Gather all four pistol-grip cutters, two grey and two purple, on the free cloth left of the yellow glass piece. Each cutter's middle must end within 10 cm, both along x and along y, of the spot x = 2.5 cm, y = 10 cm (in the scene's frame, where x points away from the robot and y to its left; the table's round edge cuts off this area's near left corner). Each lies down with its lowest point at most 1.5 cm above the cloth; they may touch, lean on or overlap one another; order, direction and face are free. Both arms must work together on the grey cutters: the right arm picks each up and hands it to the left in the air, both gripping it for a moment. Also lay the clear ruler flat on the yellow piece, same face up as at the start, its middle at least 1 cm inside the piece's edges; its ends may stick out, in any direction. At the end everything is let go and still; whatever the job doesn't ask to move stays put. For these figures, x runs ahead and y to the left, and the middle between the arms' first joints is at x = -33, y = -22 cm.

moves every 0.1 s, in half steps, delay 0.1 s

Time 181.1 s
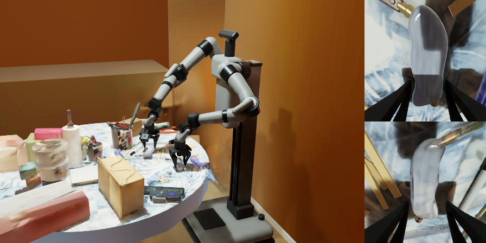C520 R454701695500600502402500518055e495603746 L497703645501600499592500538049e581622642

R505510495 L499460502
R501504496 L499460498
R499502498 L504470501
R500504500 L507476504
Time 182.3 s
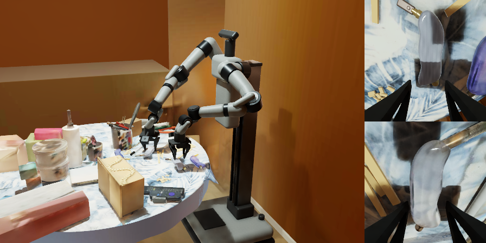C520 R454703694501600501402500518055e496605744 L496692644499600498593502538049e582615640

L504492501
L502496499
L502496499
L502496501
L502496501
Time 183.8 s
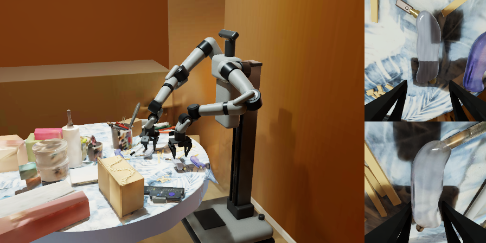C520 R454703694501600501402501518042e496605744 L497691644500600499592500539060e581613639

hold
R500486500 L499492504
R502468499 L498484507504502501500
R503450503492498500490 L496470522514502505500
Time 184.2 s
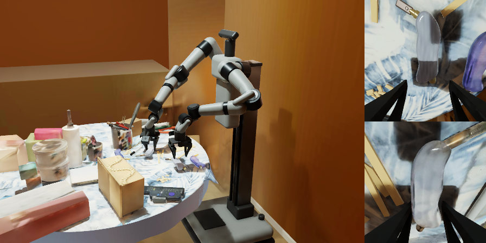C520 R455702693502600500401502517042e495604746 L497690645500600500592500539060e582612639

R501440510486496502490 L493460527519500509500
R501450527477496500490 L489462536522500513500
R503462532470496498490 L488470539525500516500
R507472531465494495490 L488468541527502515500e508458492
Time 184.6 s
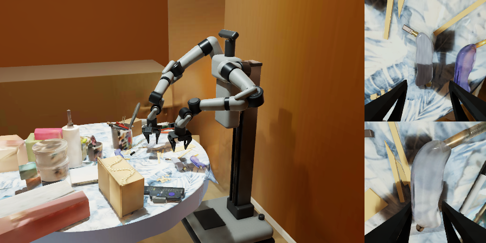C520 R459691693504598483401506511042e489601763 L495682653495598518592497539060e584607638

R508474529466494497490 L486466539525500516500e506454492
R515472525464492497490 L484462533525498516500
R518474522464492495490 L479458529524498518500
R518476526463492494490 L482462532523498516500
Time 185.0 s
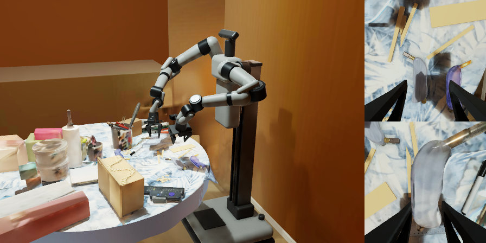C520 R461685695506592461400508503042e486599782 L494675661488593536592497538060e585601637

R521478525465492493490 L485466537525498516500
R521478525465492495490 L485466537527498515500
R520478521465492495490 L485464535527496515500
R521478523465492495490 L484464533527496515500
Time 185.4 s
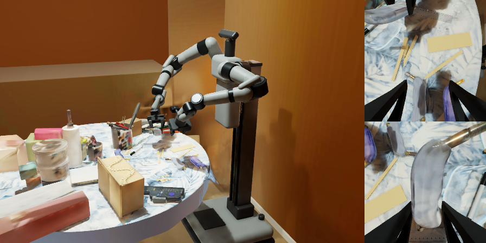C520 R466679698513578439401511494042e488599797 L492668670481582554593497537060e586596636

R521478523464490495490 L482464532525496516500
R522476521464490495490 L481464530525494516500
R520474521464492495490 L482466532527494513500e498486501
R520472519464490495490 L484466531527494513500
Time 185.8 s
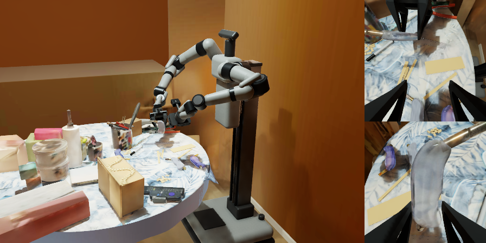C520 R470674701520559422402512483042e493601808 L491660679476568569593497536060e587594636

R522474519464490495490 L477458531525494516500
R522476519464490495490 L472450533526494520500
R524476518465490493490 L478460535527494515500
R522476519465490495490 L481462538529494515500
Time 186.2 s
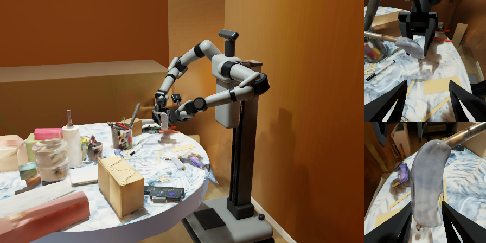C520 R475667703529535411404509473042e496605815 L489652686470552580593497536060e587593636

R518476520464492495490 L484466540528494513500
R515482517470494496490 L483476536522494511500
R511490511479496493490 L481488530515496508500
R506488507484498496490 L483492528510496506500
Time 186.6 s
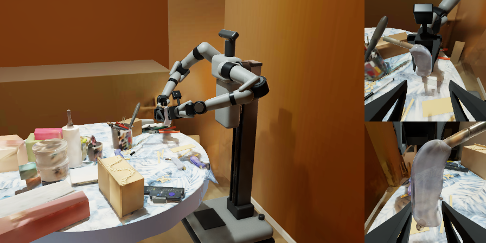C520 R479663706535514407406504465042e499611817 L487647693467536587593497536060e586597636

R502488506487498497490 L485494521507494504500e492510502
R502492506489498497490 L487498514505494503500e492500502
R499494504493500498490 L485496506502494506500
R499494502493500498490 L479494498498494507500
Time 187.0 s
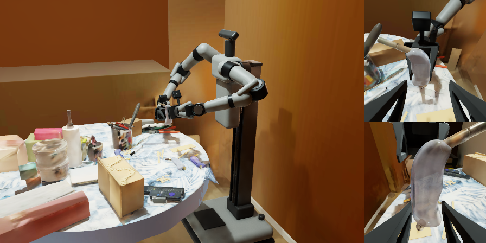C520 R480661708537506407407502463042e500613818 L487647699468530590593495535060e585600637

R499492502493500498490 L484500500499494504500
R501494502493500498490 L484502502499494502500
R501496502 L486506502498494501500
R498496501 L486504504499494502500
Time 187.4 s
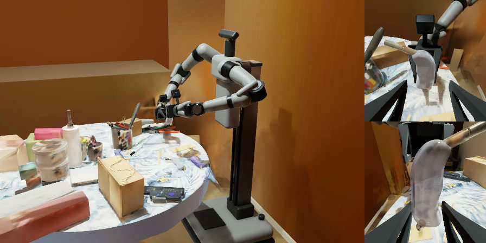C520 R481660708538503408408501462042e500614818 L485646700467530590594497535060e585601637

R496494499 L487502499499494502500
R496494499 L489502497498494501500
R496496501 L491502496500494500500
R496496501 L491500496
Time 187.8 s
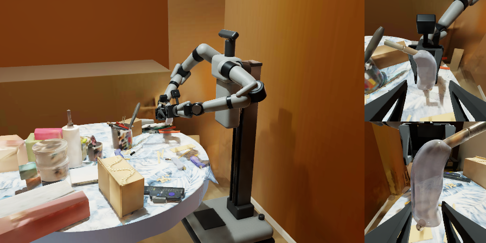C520 R481660708538503408408501462042e501614818 L485646700467530589593497536060e584602637

R498496501 L491500496
L491500496
L493500498
L496500499
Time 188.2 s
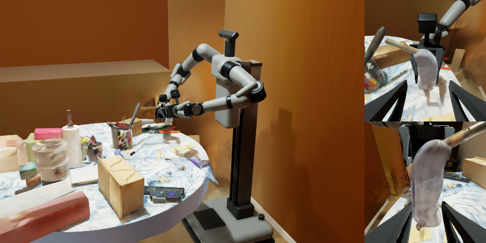C520 R481660708538502407407502462042e501614818 L484647700465530589593497537060e584602637

hold
hold
hold
L494504510
L490508524
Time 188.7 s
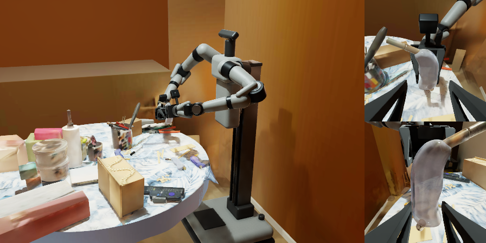C520 R481660708538502407407501462042e501614818 L484646701465530589593498538060e584603637

L488510530501500502500
L488508530
L488508524
L493508521
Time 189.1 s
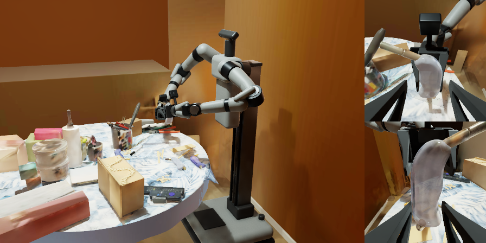C520 R481660708538502407407501462042e501614818 L481648705464529589592498538060e582608638

L494506516e488502501
L495504512e490498501
L494500502
L492498500
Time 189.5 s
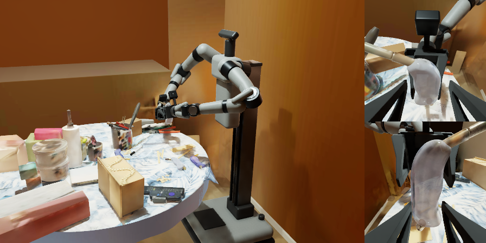C520 R481660708538502407407501462042e501614818 L481650709465529589593497538060e580610639

L493502504
L494504508
L495506505
L497506505
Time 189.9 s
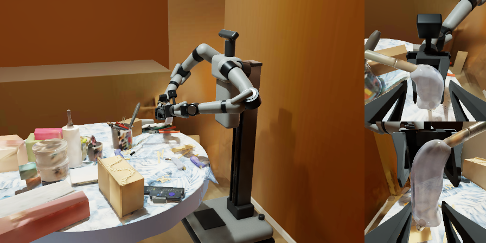C520 R481660708538502407407501462042e501614818 L480649710464528589593498538060e580611639

L498504501
L499504498e496490499
L499504496e496488499
L498500494
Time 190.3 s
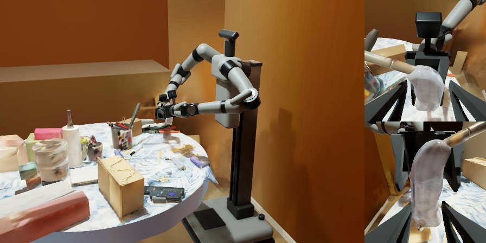C520 R481660708538502407407501462042e501614818 L480650712465529589593497537060e579611639

L496498495
hold
hold
hold
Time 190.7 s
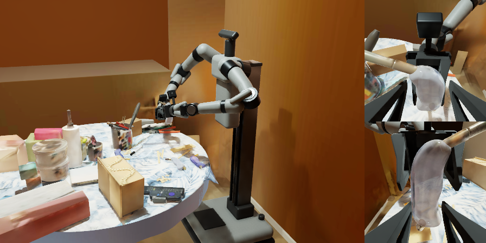C520 R481660708538502407407501462042e501614818 L479650711464529589593498538060e579611639

hold
L500500500500500500460
L500500500501500502460
L500500500500500500460
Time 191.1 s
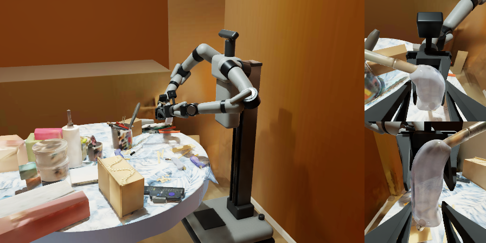C520 R481660708538502407407501462042e501614818 L479650711464529589593498538045e579611639

L500500500500500500460
L500502500500500500460
L500502500500500500460
hold
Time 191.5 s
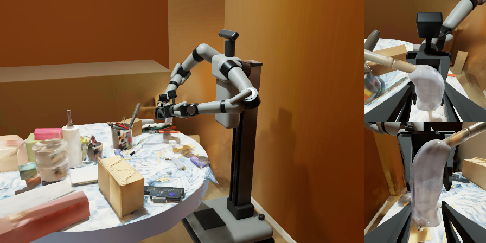C520 R481660708537502407407501463042e501614818 L479650711464528589593498538041e579611639

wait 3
R500502500498500501515
R500502500498500501515
R500502500500500500514
hold
L501496502
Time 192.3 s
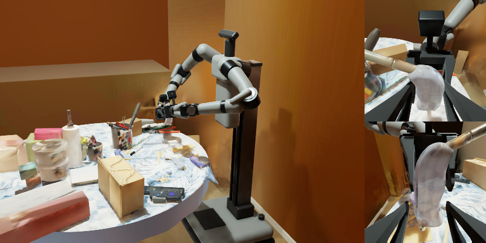C520 R481660708538501407407501462055e501615818 L479650710464529589593499538041e579611639

L501496502
L501496502
R497500505 L501498502
R496500507
R488502526 L504496491
R481502545501498504500 L507494479
R474508551506498513500 L503496466501494498490
R478512541512496520500 L497500459503488497490
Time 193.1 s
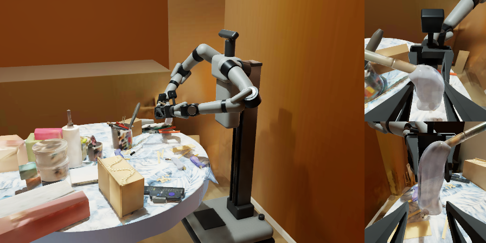C520 R479660713539502408408500461055e501613819 L479649708463529588592499539041e579609639

R491516521516492527500 L481510462505480496490
R492512508515490533500 L463518463505472496490
R492514502518490535500 L458522468505470495490e493510504
R494518502518490535500 L455518473507470494490e491514505
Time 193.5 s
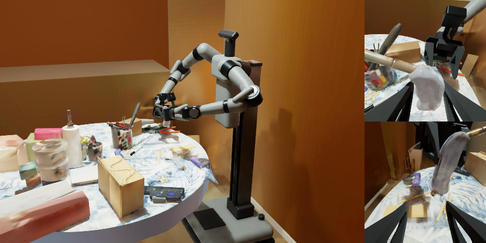C520 R477664717542521412412485454055e500608820 L474651700449527582584496554041e580609639

R494516502518490535500 L455520471507470494490
R500516500518490535500 L452516470507468496490
R498516499518490535500 L455520471507468496490
R496516501518490535500 L459524472507470494490
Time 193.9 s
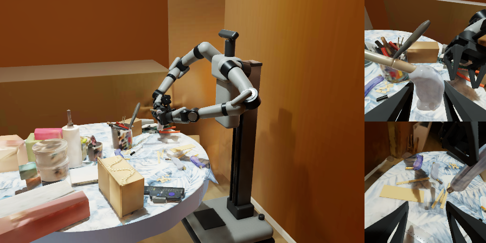C520 R477667717541540418420473447055e499604820 L466654695435525572573492568041e579612640

R496516501520490534500 L457524470507470494490
R498514501518490535500 L455522471507470496490
R494514502518490535500 L455522473509470495490
R494516502517490533500 L457522472509470494490
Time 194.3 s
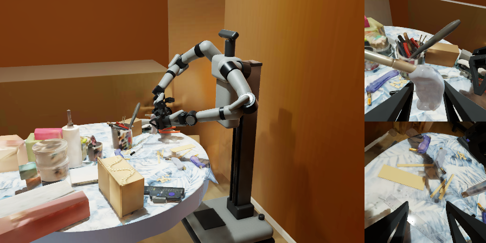C520 R476671717535559427431463437055e498600819 L458658689422524558557487581041e576619642

R494516502519488530500 L457520470507470494490
R494514500519484530500 L457520470507470496490
R493512498521480525500 L457522472509470495490
R496512493523476523500 L458524474509470494490
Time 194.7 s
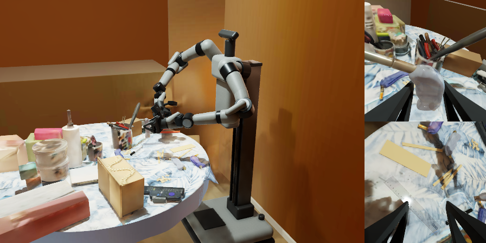C520 R474675719527575439445460426055e497597818 L449662683412523542538481590041e573625645

R494514493522474521500 L458522474509470494490
R491518496522474521500 L455520473507470494490
R489518499524476520500 L455520473507470496490
R491516496524476520500 L458520474507470496490
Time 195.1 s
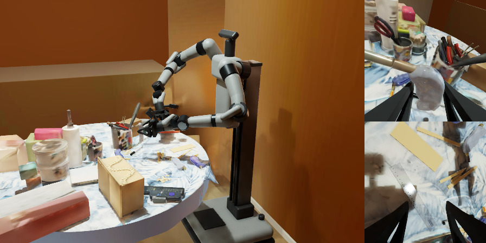C520 R473678718525587457465466413055e494596813 L441666678406525524518476595041e568632650

R491514496523476523500 L457518472507470496490
R489516497523476523500 L455520473507472496490
R489518499524474520500 L456522475509472494490
R489516497524474520500 L456516475507470496490
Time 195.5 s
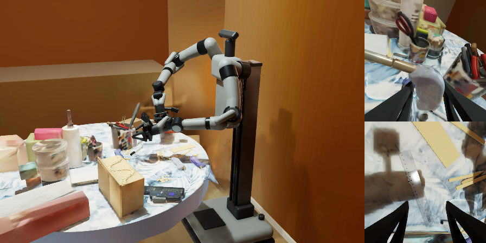C520 R472682718517595475484478404055e491595806 L433671672404527505497471596041e561639657

R491514496522474521500 L454510475507470496490e457536555
R493512496520476519500 L459510478505474496490e460534557
R495508497514484513500 L473510491506484498490
R495512497511488509500 L481518497505488496490
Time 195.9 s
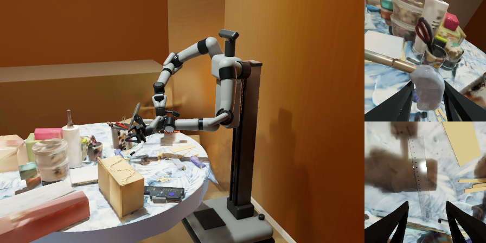C520 R470685718508599491501491400055e489596800 L424672666405529488479467592041e553644666

R494518502511490509500 L483518490503486495490
R496518501508490508500 L482508486503486497490e478518541
R499514498506492507500 L484504494504490499490
R498510501505494503500 L490510501504494499490
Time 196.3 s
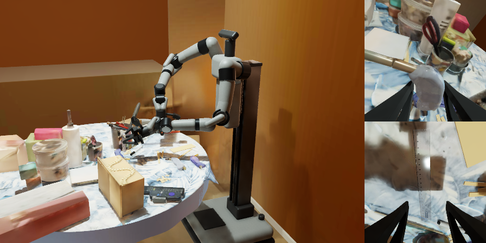C520 R469688718502600497508497400055e488596797 L421674663407530480470466589041e549646672

R501510502 L494514502501496498490e492516531
R499510502502498501500 L495506497499494498490e494518533
R500512500 L495506504
R502514501 L491502511504500499490
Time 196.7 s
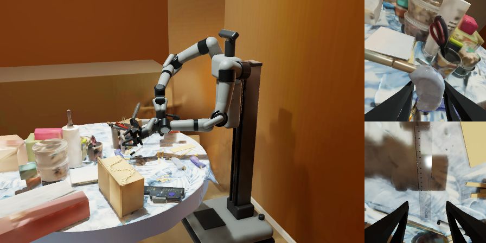C520 R468689718501600499510499400055e488597795 L420676661408531476465466587041e547649677

R502516501502498501500 L492504502e491512529
R501512502 L496506499501498498490e495516535
R502508499 L496504509
R501504502 L494500522502506501490
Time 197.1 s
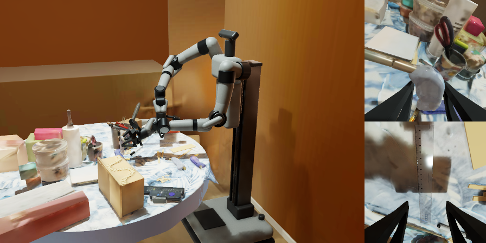C520 R469691718501600500511500401055e488598795 L419677660410533472461466586041e546650681

R499504502 L494494514501506502490
R501504502 L494494510501506502490
R501504502 L496496507
L497498505
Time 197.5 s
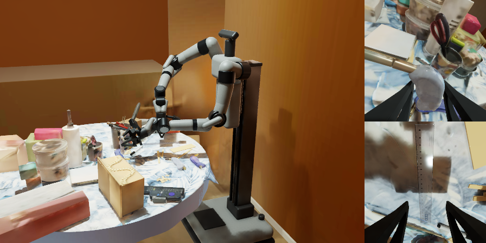C520 R469691718500600500511500401055e488598794 L419677661409533474463465586041e546651682

hold
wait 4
R498510501500500500495 L487500497
R496518501500500500495 L474502495
R496532501 L453504488
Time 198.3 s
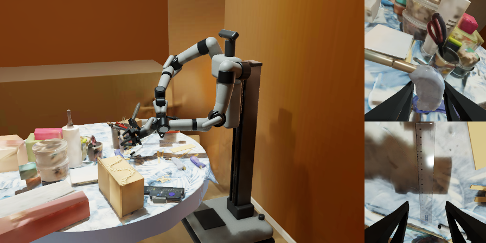C520 R468692718500600501511501401052e488599794 L417677663409533476464465587041e544650683

R496538501 L440502479e434464531
R500536500 L450506485e443468532
R501528498 L465510499
R501518496 L483520507
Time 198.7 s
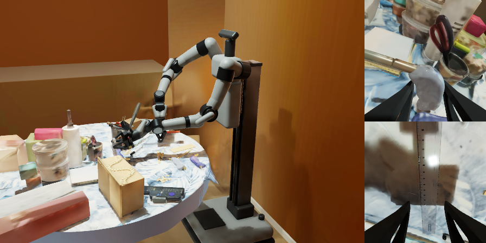C520 R467700719500600501510501401051e488603792 L408680659409533475464466587041e534644687

R503516495 L496522495
R503514497 L507510494
R503514497 L512506497
R501508498 L524502496e528530513
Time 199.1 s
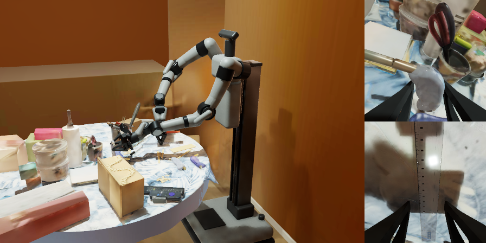C520 R467703719500600501510501401051e488605791 L407682660409532476465465587041e532643688

R501504498 L533510491e535538515
R501504498 L531516493
R501504498 L523514500
R501504498 L522514498
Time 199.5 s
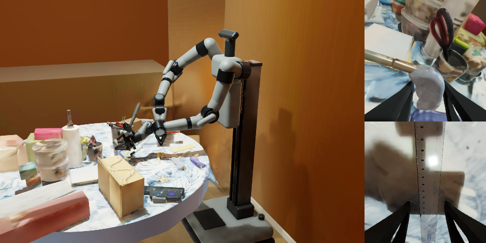C520 R467703719500600501511501401050e488605791 L411681660408531476465464587041e537648690

R501504498 L521514494
R501504498 L521514494e515516519
R501504498 L519514495e513516523
R501504498 L514514498
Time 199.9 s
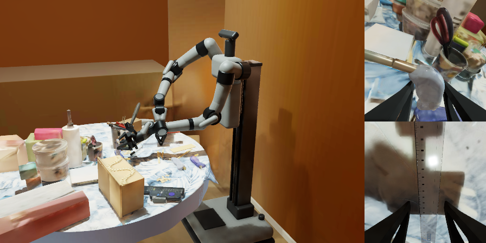C520 R467703719500600501511501401050e488605791 L414681659408531476465465587041e540651691

R501504498 L511514503
R501504498 L515514500
R501504498 L514514498
R501504498 L510514499e504508515
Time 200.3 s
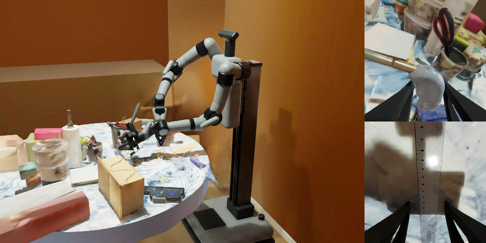C520 R467703719500600501511501401050e488605791 L415681659408531475465465587041e541652693

R501504498 L508514498e502506516
R501504498 L506514500
R501504498 L506514500
R501504498 L506514500
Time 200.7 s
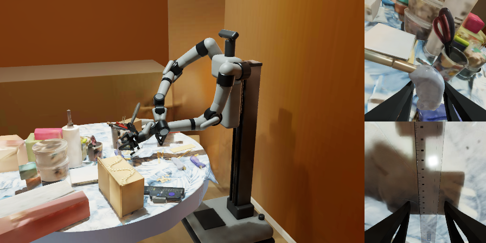C520 R467703719500600501511501401050e488605791 L416681659408531475465465587041e541653695

R501504498 L506512500
R501504498 L504510501
R501504498 L502508499
R501504498 L502506499
R501504498 L502508499
R501504498 L502508499
R501504498 L502506499
R501504498 L502506499
R501504498 L502506501
R501504498 L502504501
R501504498 L502504501
R501504498 L501504502
R501504498 L501504502
R501504498 L501504502
R501504498 L502504501
R501504498 L502504499
R501504498 L502504499
R501504498
R501504498
R501504498 L500494500
R501504498 L500486500
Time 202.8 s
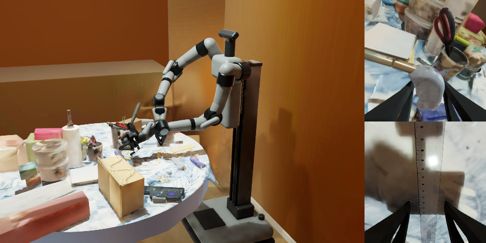C520 R467703719500600501511501401050e488605791 L416681659408531475465465587041e541653695

R501504498 L484480500
R501504498 L468472498
R501504498 L454474500e452468513
R501504498 L452474501e450466516
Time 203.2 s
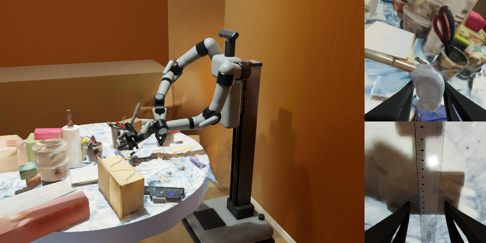C520 R467703719500600501511501401050e488605791 L413681659409534476464465586041e538651695

R501504498 L457474503500500506490
R501504498 L468478505498504509490
R501504498 L478486504498504509490
R501504498 L486492502498502507490
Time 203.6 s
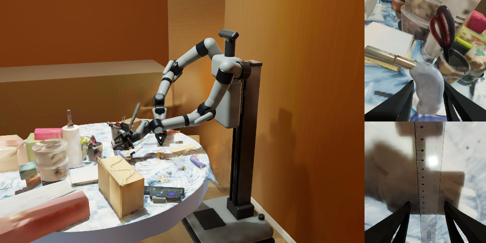C520 R467703719500600501511501401050e488605791 L408682660409534475463465586041e532646696

R501504498 L490496501
R501504498 L494496500
R501504498 L488478493498500509490
R501504498 L488478493498500507490e491494511
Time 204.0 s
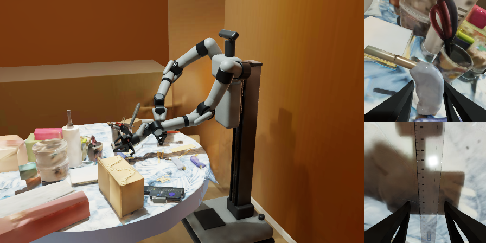C520 R467703719500600501511501401050e488605791 L408685661410535476463465586041e531645697

R501504498 L490482492498500507490e492494510
R501504498 L491486496498500507490
R501504498 L491486498498502507490
R501504498 L493486496497502505490
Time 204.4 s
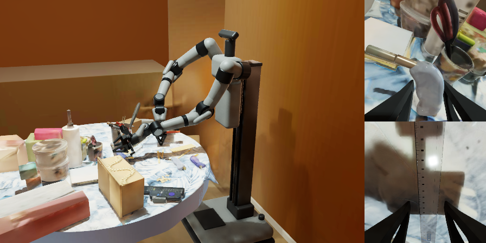C520 R467703719500600501511501401050e488605791 L408685660409534475463465586041e530645698

R501504498 L493486498
R501504498 L493486498
R501504498 L493486498
R501504498 L493486498
R501504498 L495486497
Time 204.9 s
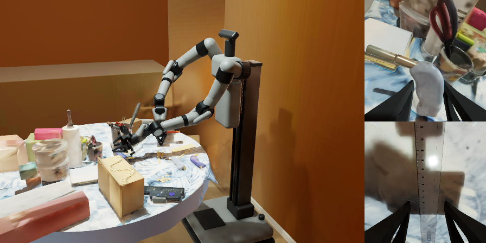C520 R467703719500600501511501401050e488605791 L407685660409533475464465586041e530644698

R501504498 L495486497
R501504498 L495486497
R501504498 L495488497
R501504498 L495488497
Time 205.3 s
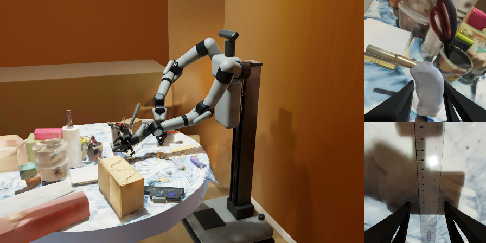C520 R467703719500600501511501401050e488605791 L407685661409533476464465587041e530644698

R501504498 L495490497
R501504498 L497490497
R501504498 L497494497
R501504498 L497494497
R501504498 L498494499
